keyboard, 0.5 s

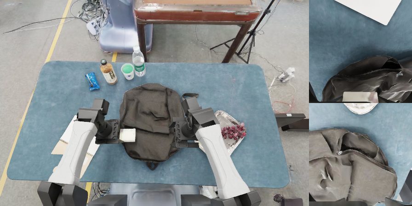R 65 723 154, -20 98 -2, 3 -2 -100, 74. L -155 769 164, 17 98 -6, 1 6 100, 55. Camera 885, -1 92 39, 100 1 0

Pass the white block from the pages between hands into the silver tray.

R> x1 L> d57 s6 x15
